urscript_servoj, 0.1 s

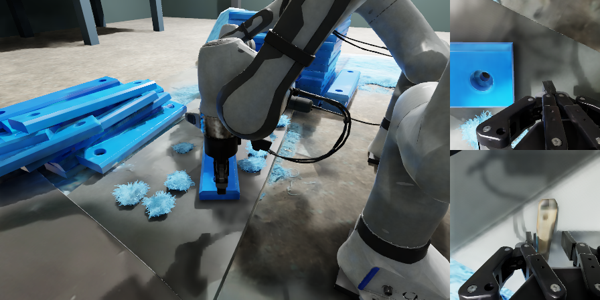R joints -4 50 2 -79 12 135 -65, 763 -266 31, 12 17 -98, -83 56 0, 42. L joints 9 -12 -1 -163 -1 151 -24, 357 321 80, 0 0 -100, -55 83 0, 0. Camera 94 724 501, 45 -72 -54, -85 -53 0
servoj([-0.0629, 0.8642, 0.0315, -1.3871, 0.2098, 2.3492, -1.1416]) # right
rq_move(132) # right
servoj([0.1566, -0.2081, -0.0193, -2.8500, -0.0158, 2.6379, -0.4145]) # left
rq_move(255) # left

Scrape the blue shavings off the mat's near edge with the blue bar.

servoj([-0.0341, 0.8040, 0.0052, -1.3774, 0.1666, 2.2620, -1.0802]) # right
rq_move(133) # right
servoj([0.1409, -0.1891, -0.0353, -2.8294, -0.0244, 2.6361, -0.4388]) # left
